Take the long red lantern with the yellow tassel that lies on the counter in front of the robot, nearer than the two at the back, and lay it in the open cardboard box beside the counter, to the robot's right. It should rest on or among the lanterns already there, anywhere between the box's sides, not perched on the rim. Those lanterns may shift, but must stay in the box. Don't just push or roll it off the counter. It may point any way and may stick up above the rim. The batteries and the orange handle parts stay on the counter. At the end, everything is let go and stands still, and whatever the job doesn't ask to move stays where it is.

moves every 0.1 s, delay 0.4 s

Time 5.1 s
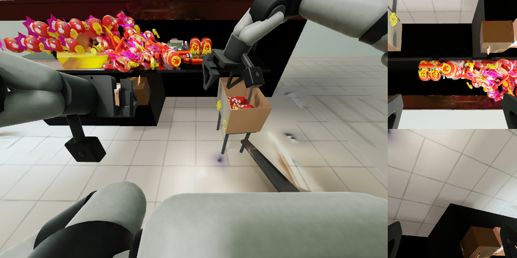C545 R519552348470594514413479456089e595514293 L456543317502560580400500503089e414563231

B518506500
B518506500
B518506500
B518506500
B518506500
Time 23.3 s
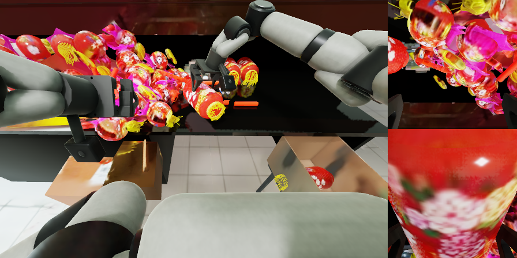C545 R508561363469594514413478456080e581524305 L456543317502560580400500503089e414563231

hold
hold
R502499500
hold
hold
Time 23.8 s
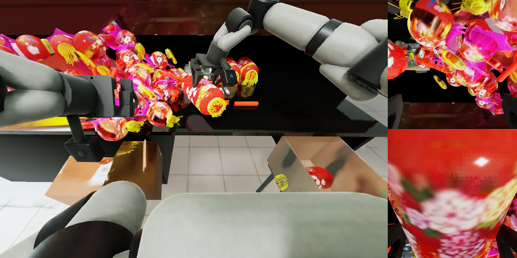C545 R509559363470594515412479457080e581521304 L456543317502560580400500503089e414563231

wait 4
R505500498
R511500497500501499500
R523499494500504499500
R529498491500505499500
R542497489501508498500
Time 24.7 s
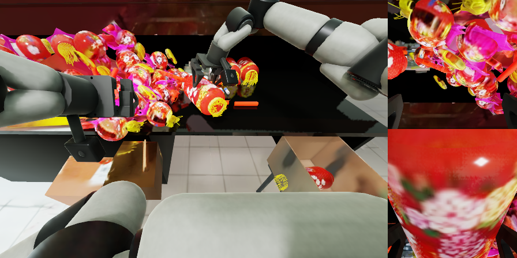C545 R510558363470594515412479457080e582521303 L456543317502560580400500503089e414563231

R550497487500510498500
R558497484500511498500
R562497484501512497500
R563497483501512497500
R563498483500512498500
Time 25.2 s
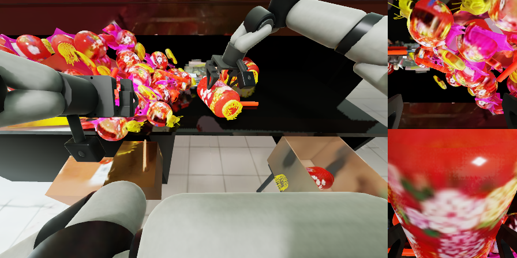C545 R524559359475595517408483464080e593518296 L456543317502560580400500503089e414563231

R563499482500512498500
R562499480500511497500
R561500476500511496500
R560499474500511497500
R558500470500511497500
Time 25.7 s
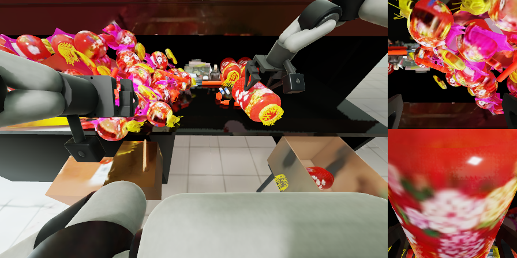C545 R556556351485596522402488483080e608511275 L456543317502560580400500503089e414563231

R557501468501511497500
R553500463501511496500
R552501459500511496500
R548502456500511497500
R546502454500511497500
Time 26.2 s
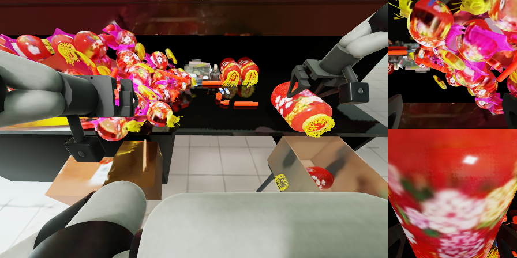C545 R586556338494597524400494502080e614504252 L456543317502560580400500503089e414563231

R544500453501507497500
R543502453501504498500
R539513457
R536523462
R526539475
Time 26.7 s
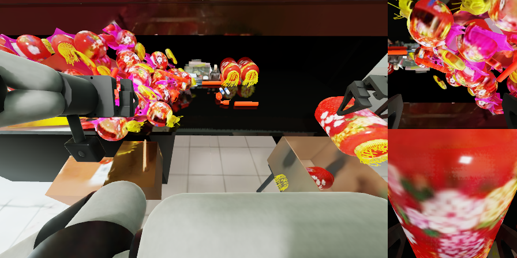C545 R611558316504597524402499520080e610498229 L456543317502560580400500503089e414563231

R518549488
R507555498
R502555504
R498553506
R499549505
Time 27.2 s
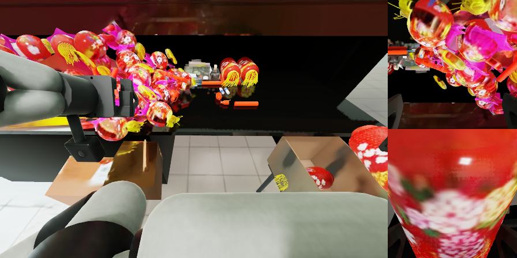C545 R629572297506597524403501523080e605499215 L456543317502560580400500503089e414563231

R502543504
R501539504
R500534504
R499530503
R500524502
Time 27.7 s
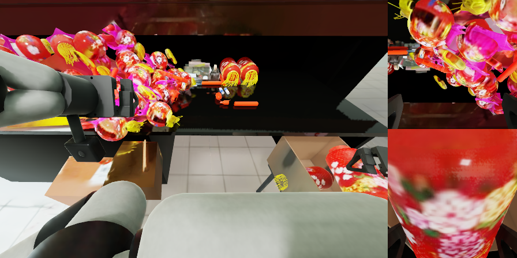C545 R629598299505596526403499523080e608501223 L456543317502560580400500503089e414563231

R500521501
R500515502
R500511501
R500505501
R500502500
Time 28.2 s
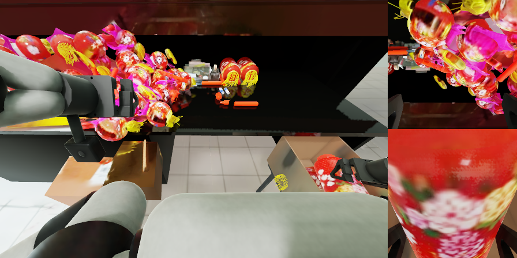C545 R629613300505597526403499523080e612504232 L456543317502560580400500503089e414563231

hold
hold
R500501501500499500514
R500500501500499500511
R500498501500499500507
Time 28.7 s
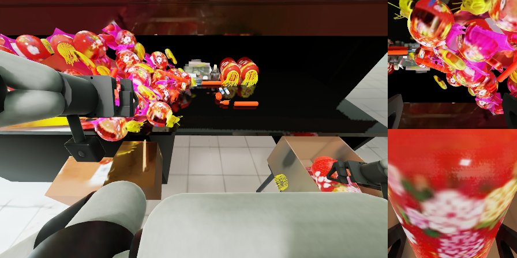C545 R629616300505597525403499523080e613506234 L456543317502560580400500503089e414563231

R500496500
R500489499
R499483499
R500475499
R498471499
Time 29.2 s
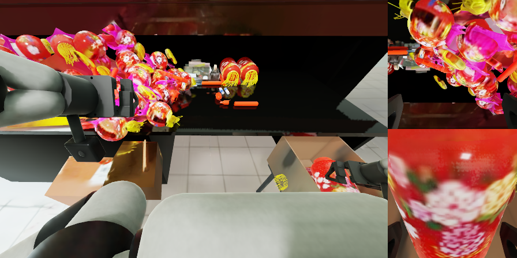C545 R630616300505597525403500522089e613505234 L456543317502560580400500503089e414563231

R499465495
R499461492
R499459489
R499459487
R499465488
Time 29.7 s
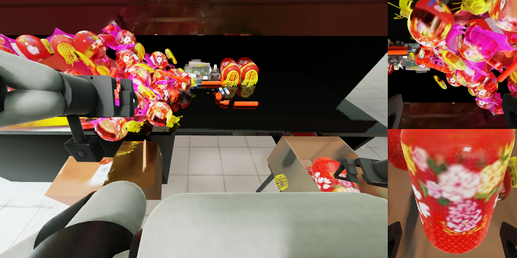C545 R630608297506597523403500523089e610503228 L456543317502560580400500503089e414563231

R499471490
R498481492
R498486496
R497493498
R497496501
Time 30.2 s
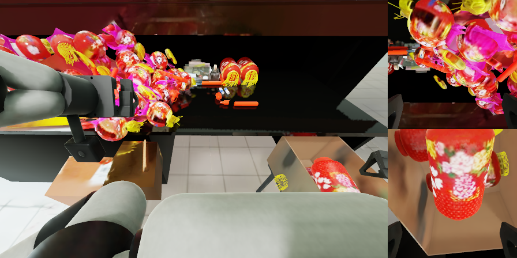C545 R631590291506597524403500523089e605500216 L456543317502560580400500503089e414563231

R497498501
R497498501
R497498501
R498498501
R499498501
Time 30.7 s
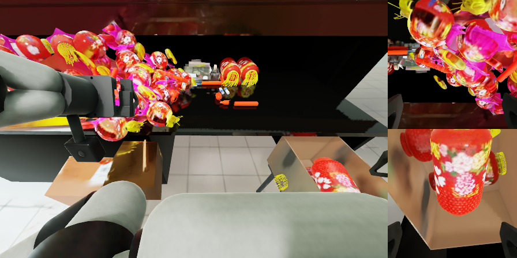C545 R631586289506597524403500523089e603499212 L456543317502560580400500503089e414563231

hold
hold
hold
hold
hold
hold
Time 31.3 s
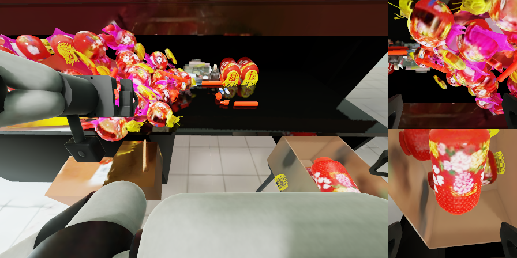C545 R630585290506597524403500522089e603499212 L456543317502560580400500503089e414563231

hold
hold
hold
hold
hold
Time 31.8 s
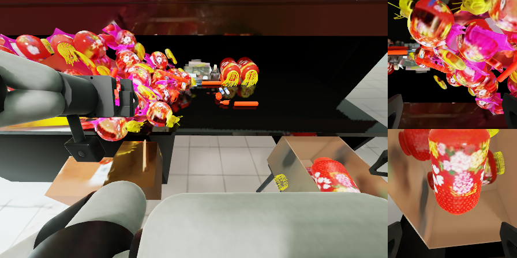C545 R630585290505597524403500522089e603499212 L456543317502560580400500503089e414563231

hold
hold
hold
hold
hold
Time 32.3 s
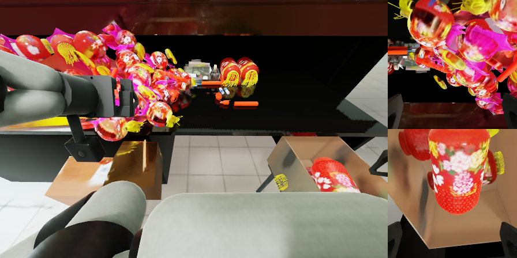C545 R630585290505597524403500522089e603499212 L456543317502560580400500503089e414563231

done
